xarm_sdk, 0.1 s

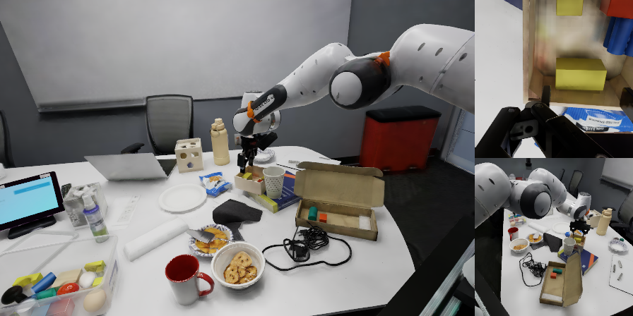R 813 40 116, 16 6 -99, -43 90 -1, 72. Camera 12 591 615, 77 -49 -42, -56 -82 -8
arm.set_servo_cartesian([812.9, 39.8, 115.6, -179.4, 9.8, -154.6])
arm.set_gripper_position(699)

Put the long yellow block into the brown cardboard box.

arm.set_servo_cartesian([811.2, 39.2, 111.5, -178.8, 9.6, -154.9])
arm.set_gripper_position(698)
